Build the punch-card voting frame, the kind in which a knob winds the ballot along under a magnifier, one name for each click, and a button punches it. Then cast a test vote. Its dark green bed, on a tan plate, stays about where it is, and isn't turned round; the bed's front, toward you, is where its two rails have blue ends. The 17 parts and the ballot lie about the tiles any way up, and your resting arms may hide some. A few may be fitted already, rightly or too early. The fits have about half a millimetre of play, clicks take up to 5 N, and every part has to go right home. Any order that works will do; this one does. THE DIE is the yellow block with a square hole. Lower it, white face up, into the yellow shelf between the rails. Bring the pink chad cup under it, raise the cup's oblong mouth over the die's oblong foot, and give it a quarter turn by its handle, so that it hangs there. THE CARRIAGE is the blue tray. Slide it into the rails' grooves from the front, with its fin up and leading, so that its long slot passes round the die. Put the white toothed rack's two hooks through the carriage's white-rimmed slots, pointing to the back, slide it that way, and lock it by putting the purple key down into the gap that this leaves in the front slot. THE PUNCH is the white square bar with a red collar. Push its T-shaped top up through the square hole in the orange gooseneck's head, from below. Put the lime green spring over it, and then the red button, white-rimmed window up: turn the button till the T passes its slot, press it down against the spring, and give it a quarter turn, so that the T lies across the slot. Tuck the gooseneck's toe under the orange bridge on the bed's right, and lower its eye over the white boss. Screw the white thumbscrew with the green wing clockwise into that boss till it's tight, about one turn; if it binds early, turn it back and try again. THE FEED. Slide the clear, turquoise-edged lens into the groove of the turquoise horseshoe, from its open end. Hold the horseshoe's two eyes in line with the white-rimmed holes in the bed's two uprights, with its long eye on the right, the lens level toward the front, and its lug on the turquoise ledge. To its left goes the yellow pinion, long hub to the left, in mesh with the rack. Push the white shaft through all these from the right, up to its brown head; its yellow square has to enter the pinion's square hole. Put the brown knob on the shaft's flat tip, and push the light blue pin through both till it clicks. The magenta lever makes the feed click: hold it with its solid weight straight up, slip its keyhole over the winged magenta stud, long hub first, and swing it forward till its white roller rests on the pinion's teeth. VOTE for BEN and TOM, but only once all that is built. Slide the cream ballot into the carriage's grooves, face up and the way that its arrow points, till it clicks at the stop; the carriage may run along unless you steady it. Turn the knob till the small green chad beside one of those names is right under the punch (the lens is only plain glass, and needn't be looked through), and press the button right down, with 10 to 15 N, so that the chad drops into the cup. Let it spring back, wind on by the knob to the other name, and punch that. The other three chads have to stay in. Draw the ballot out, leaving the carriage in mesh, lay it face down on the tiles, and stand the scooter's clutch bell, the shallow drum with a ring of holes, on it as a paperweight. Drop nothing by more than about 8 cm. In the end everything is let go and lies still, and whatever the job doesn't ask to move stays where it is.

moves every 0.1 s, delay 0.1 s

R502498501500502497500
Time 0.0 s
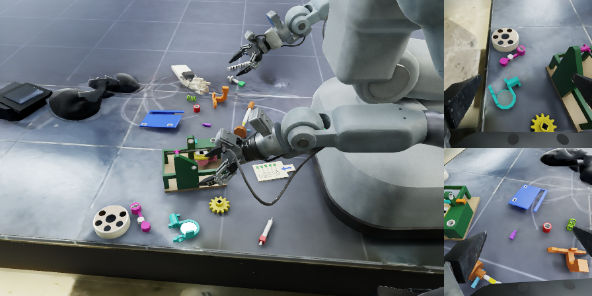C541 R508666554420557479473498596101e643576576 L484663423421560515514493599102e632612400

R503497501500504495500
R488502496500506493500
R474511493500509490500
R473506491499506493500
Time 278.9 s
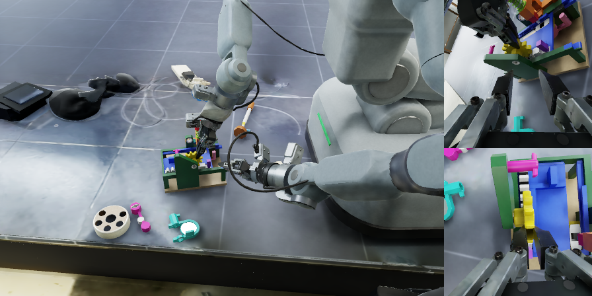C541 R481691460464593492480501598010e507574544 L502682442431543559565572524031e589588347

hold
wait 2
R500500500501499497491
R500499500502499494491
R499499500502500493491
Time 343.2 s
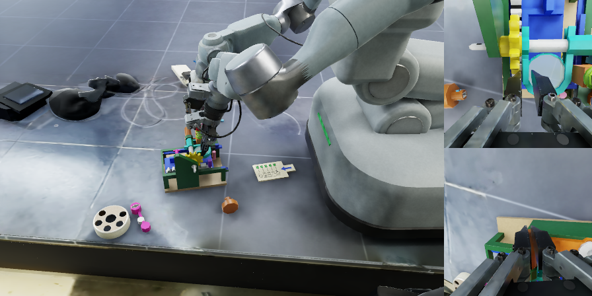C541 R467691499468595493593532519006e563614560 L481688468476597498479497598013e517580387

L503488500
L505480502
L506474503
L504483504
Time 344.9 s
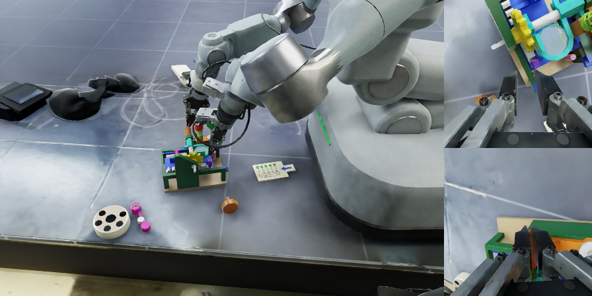C541 R466691499468595493593532519006e563614560 L492679455471594519534492594027e527565362

L517512471501519502517e525491470
L516514469501518502512e526492471
L518516468501517502517
L516516468501518502512
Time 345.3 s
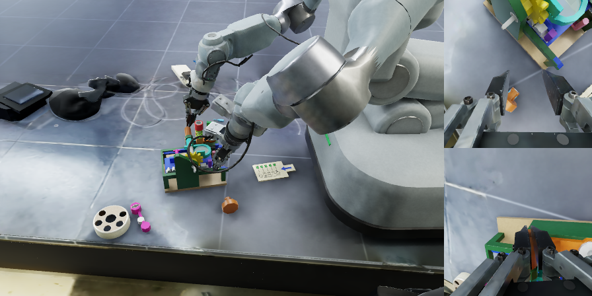C541 R466691499468595493593532519006e563614560 L499684443474592529560491580047e536560352

L513517467501517502517
L511517467501517503511
L511517470501518503511
L509516473500516502506
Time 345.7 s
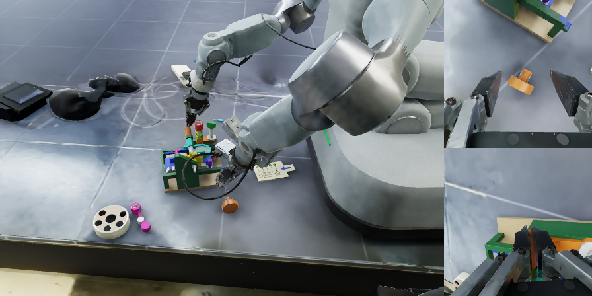C541 R466691499468595493593532519006e563614560 L505689433478590538578492562061e541557347

L504511482500509501500e507500495
L503510486500510502500e506502496
L504510489501513502500
L503510487500510501500
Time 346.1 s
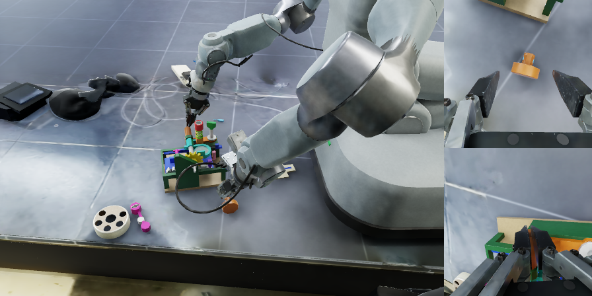C541 R466691499468595493593532519006e563614560 L507693427483589543588494547064e542556346

L502510490500510502500
L502509495501511502500
L501509494501510501500
L500507494500507501500
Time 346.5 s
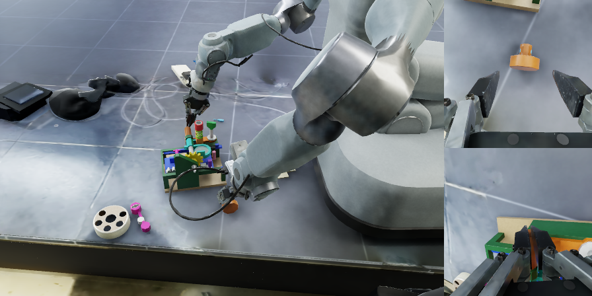C541 R466691499468595493593532519006e563614560 L509696425488588547594495533064e541557347

L500507496499505501500
L501507500500505501500
L500508501500505501500
L501507498
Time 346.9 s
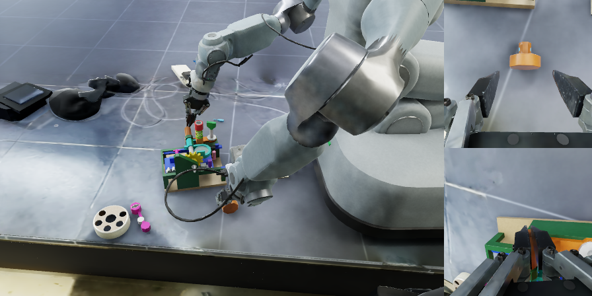C541 R466691499468595493593532519006e563614560 L508699425489587547596497527064e539558349

L501504498
L502502498
L501502499
hold
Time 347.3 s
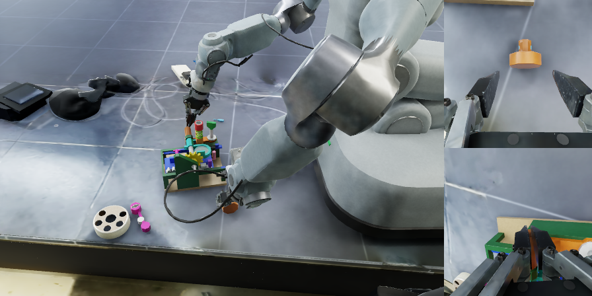C541 R466691499468595493593532519006e563614560 L508700424490588547597497526064e538559350

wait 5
L500505503499500500500
L499509506497500500500
L498512508
L496513509
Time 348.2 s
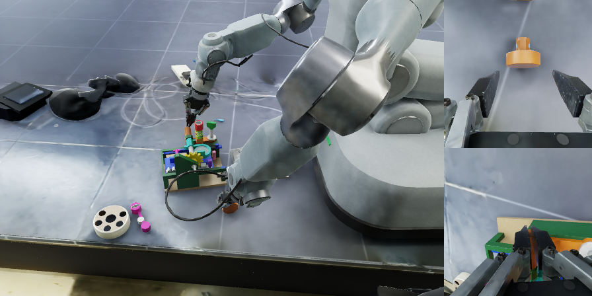C541 R466691499468595493593532519006e563614560 L509703426491589545597497525064e536561352

L496514507
L496513506
L496508504
L496507503
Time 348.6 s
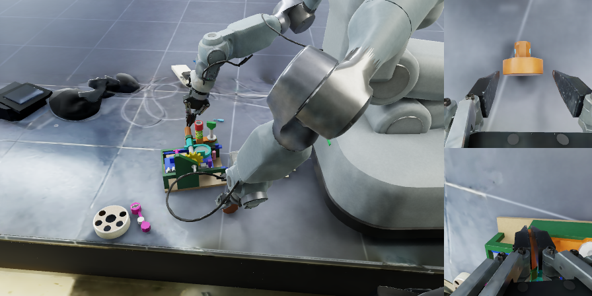C541 R466691499468595493593532519006e563614560 L508709429491589545597497525064e534565355

L495506504
L496506505
L496506504
L497504503
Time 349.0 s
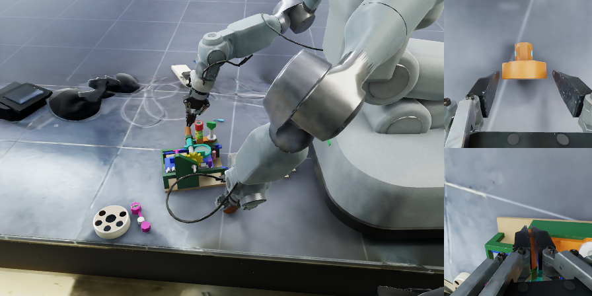C541 R466691499468595493593532519006e563614560 L508711430491589545597497525064e533567357

L497503502
L496504503
L497502502500499501460
L497500501500499501460e504503498
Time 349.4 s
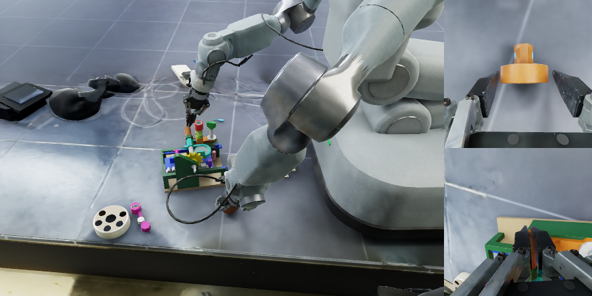C541 R466691499468595493593532519006e563614560 L507713431490589545597498526053e532569358

L499499501500500500460
L500499501500500500460
L499499501500500500460
L498499501500499500460
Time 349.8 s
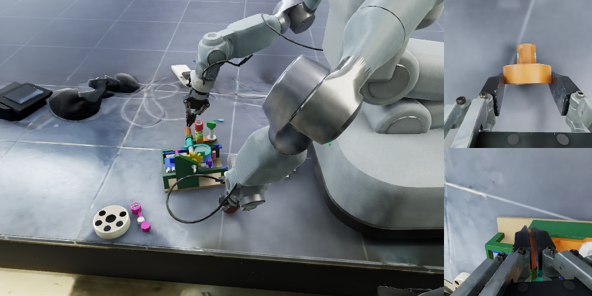C541 R466691499468595493593532519006e563614560 L507713431490589544597498526048e533569358

hold
hold
hold
hold
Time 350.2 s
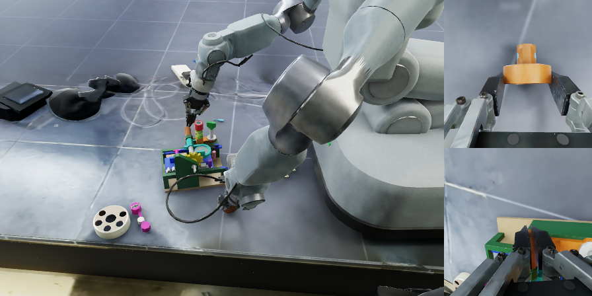C541 R466691499468595493593532519006e563614560 L507712431490589544596498526048e533568357

hold
L498491500500501502490
L496481500500501504490
L485472501499502507490
L476467503499503509490
L466467505499502510490
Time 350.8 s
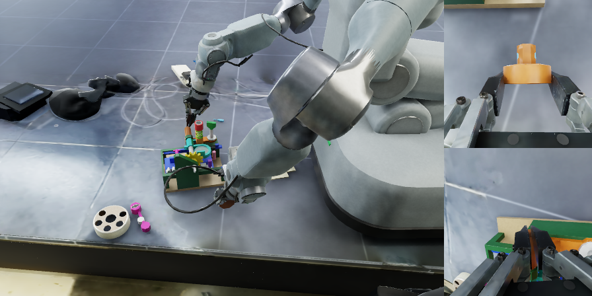C541 R466691499468595493593532519006e563614560 L501702431482588543597508524048e534564354

L464472504499502510490e503489493
L469479507500502509490e503496496
L476486507500501507490
L483490506499502505490
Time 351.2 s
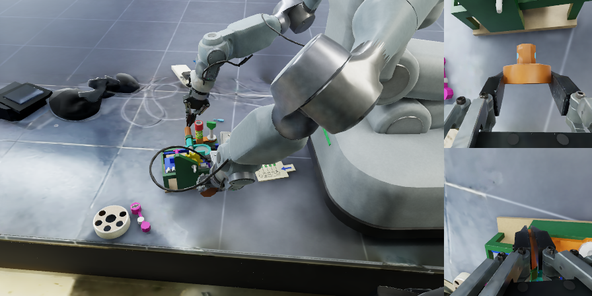C541 R466691499468595493593532519006e563614560 L488694433472586542595521521048e535560353

L485492506499502504490
L487493505500501504490
L492496503
L495499505500500502490
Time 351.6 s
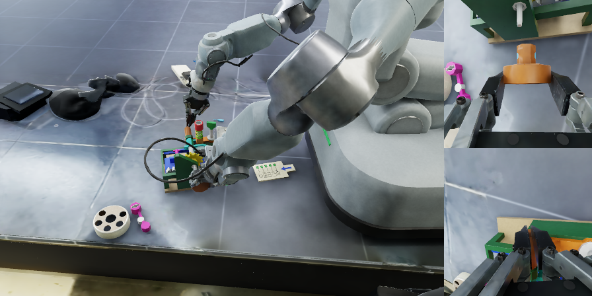C541 R466691499468595493593532519006e563614560 L484692434468585542595525520048e534560353

L495500507
L497501508500501502490
L496501506499501503490
L496502506
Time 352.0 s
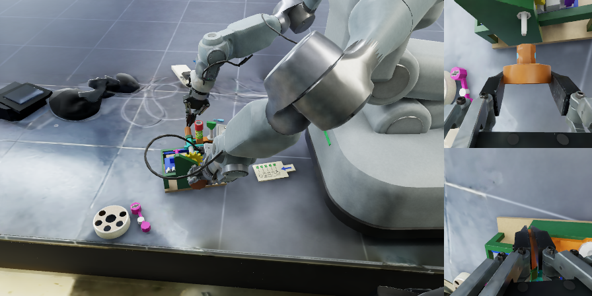C541 R466691499468595493593532519006e563614560 L482692436466584542594528520048e533560354

L497501506
L498501502
L498501499
hold
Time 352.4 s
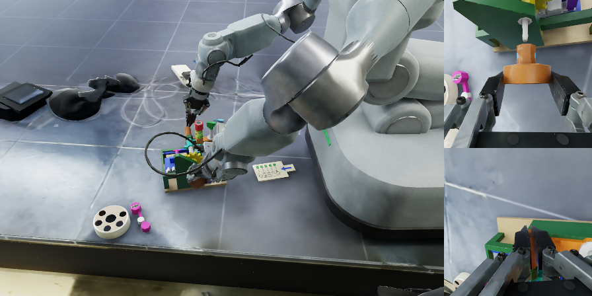C541 R466691499468595493593532519006e563614560 L482692438465584542594529519048e532561355

hold
L499502499499500501490
L499503498497500501490
L500503501
L500500505
L500500505
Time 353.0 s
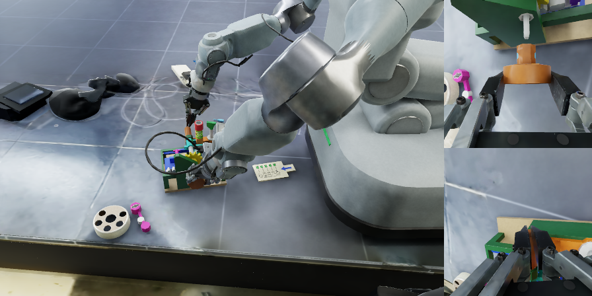C541 R466691499468595493593532519006e563614560 L481693438465585540594530518048e531561356

L499500506
L499499506
L499499504
L499500503
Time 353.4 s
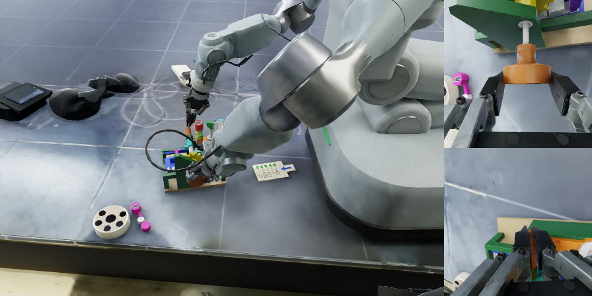C541 R466691499468595493593532519006e563614560 L481693440465585540594530518048e530562357

L499500505
L499500504
L499500503
L499500502
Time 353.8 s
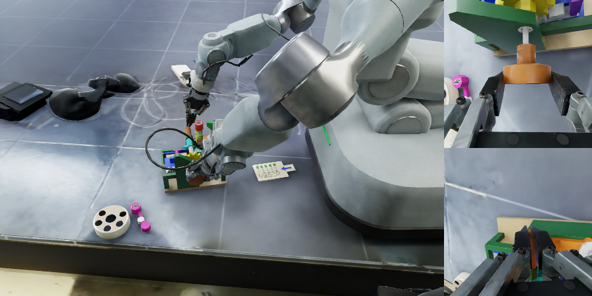C541 R466691499468595493593532519006e563614560 L481693441465585540594530518048e530562358

L499500502
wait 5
L499500502
L499500504
L499500506
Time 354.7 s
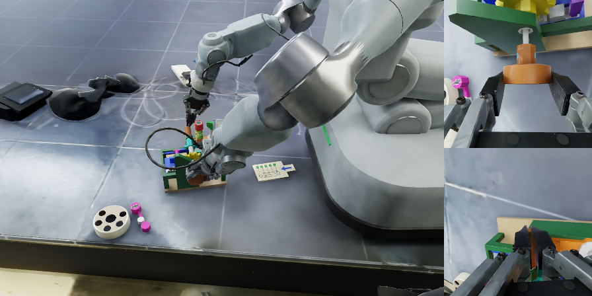C541 R466691499468595494593532519006e563614560 L481693442465585539594530519048e529562358

L499500507
L499500507
R501500498 L499499508
R501500498 L499498510
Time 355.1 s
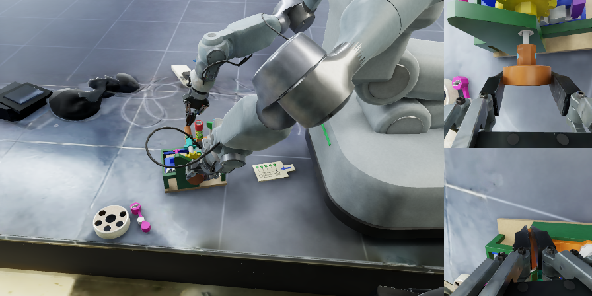C541 R466691500468595494593532519006e563614560 L480694442465585539594530519048e529563359

R501500498 L498498511
R501500497 L498498512
R501500497 L499497512
R501500498 L499497509
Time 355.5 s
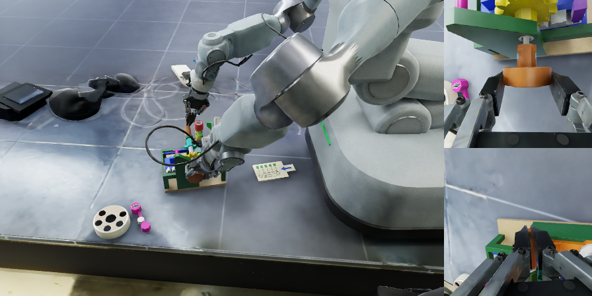C541 R466691500468595494593532519006e563614560 L480694444465586538594530519048e528563360

R501500498 L499497508
R501500498 L499497508
R501500498 L499497508
R500500498 L499497508
R500500498 L499497508
R500500498 L499497508
R501500498 L499497508
R501500498 L499497508
R500500498 L499497508
R500500498 L499497508
R501500498 L499497508
R500500498 L499497508
R500500498 L500497506
R501500498 L500497504
R500500498 L500497502
R500500498 L501497500
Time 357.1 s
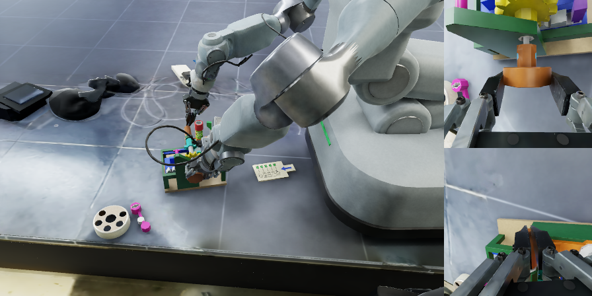C541 R466691500468595494593532519006e563614560 L480694443465585538594530519048e528563360

L501497502501500502490
L500497504
L500497506502500503490
L500496506502499505490
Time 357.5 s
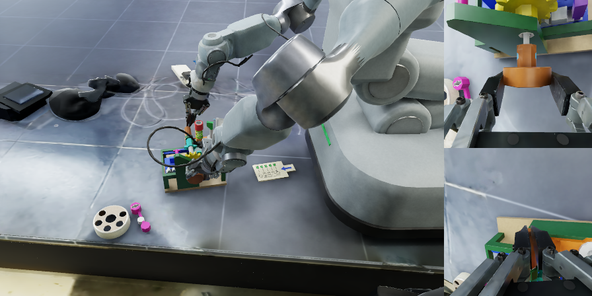C541 R466691499468595493593532519006e563614560 L480694443463585538593532519048e529564359

L500497507503501503490
L500497507504504500490
L501497506502505496490
L501497506500504493490
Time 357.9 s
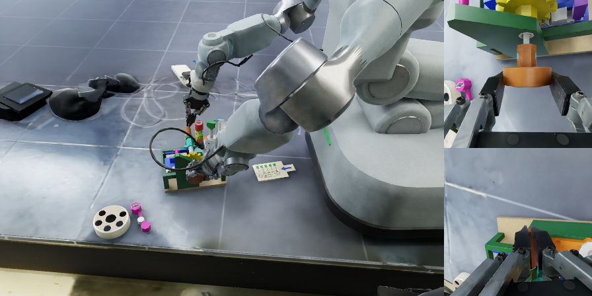C541 R466691499468595493593532519006e563614560 L480694443465584541594530517048e529563359

L501497506499502493490
L501497505498500494490
L501497506498498497490
L500497506500497500490
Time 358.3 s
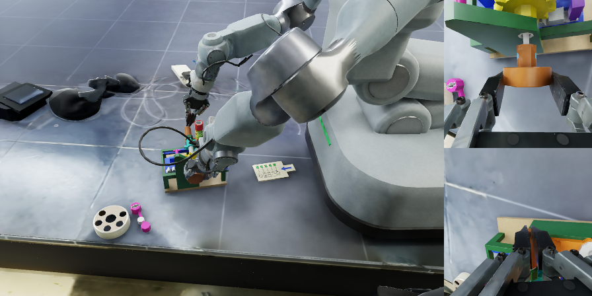C541 R466691499468595493593532519006e563614560 L480694443471588538595524518048e527562360

L500498505502497503490
L500498505503497506490
L499498505504500508490
L498498505504502509490
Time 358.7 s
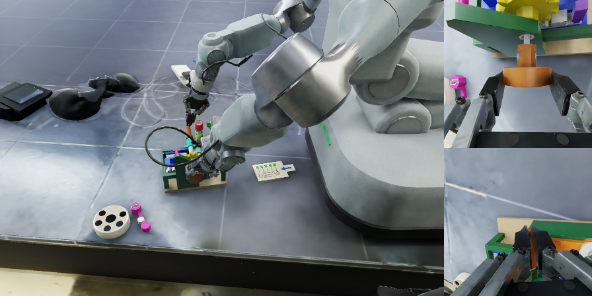C541 R466691499468595493593532519006e563614560 L480694443462584539592532521048e529564359

L499497504502503505490
L500497504500504500490
L500497504499503497490
L501497504499500496490e500499500
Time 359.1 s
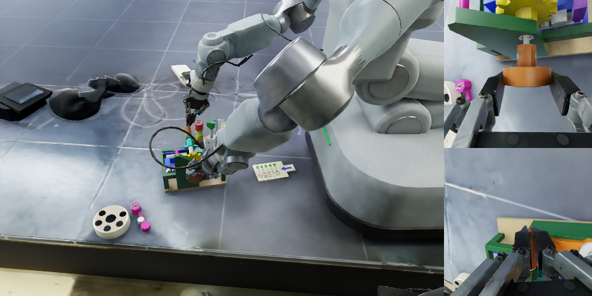C541 R466691499468595493593532519006e563614560 L480694443463584540593532518048e529564359

L501498504e502502499
L500497505
L500497505
L500498505
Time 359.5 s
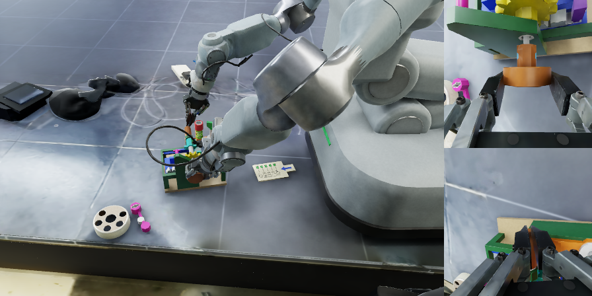C541 R466691500468595494593532519006e563614560 L480694444465585539593530519048e529564359

L500498505
L500498505
L500498504
L500498504
L500498504
L500498504
L500498503
L500498503
L500498503
L500498503
L500498503
L500498503
L500498503
L500498503
L500498503
L500498503
L501498501
L501498500
L501498499
L501498497
L501499497
L501499497
L501500497
